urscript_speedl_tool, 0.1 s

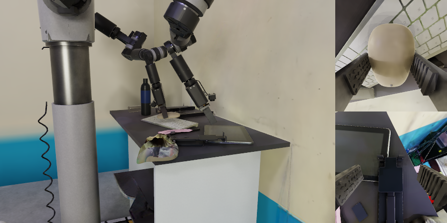R 155 200 952, 52 85 -4, -6 -1 -100, 80. L -12 252 1287, 28 96 7, -2 -7 100, 55. Camera 301, 0 18 98, 100 0 0

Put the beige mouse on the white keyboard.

speedl(in_tool([0.000, 0.000, 0.000, 0.00, 0.00, 0.00]), a=5) # right
rq_move(1) # right
speedl(in_tool([0.028, -0.011, 0.044, 0.00, 0.04, -0.02]), a=5) # left
rq_move(123) # left
